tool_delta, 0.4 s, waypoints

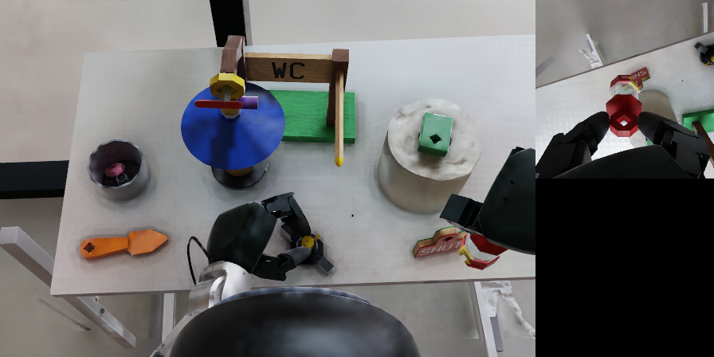R 212 565 232, 7 97 25, -96 0 29, 28, tips -14 68 131, -15 104 129, -50 44 61. L 21 719 278, 87 50 3, 8 -21 97, 13, tips 24 76 119, 28 95 124, 53 42 46. Camera 766, -3 89 46, 100 3 0

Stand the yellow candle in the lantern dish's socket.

R500500500500500500472t500500500i500500500 L503504500504499491487i500500500
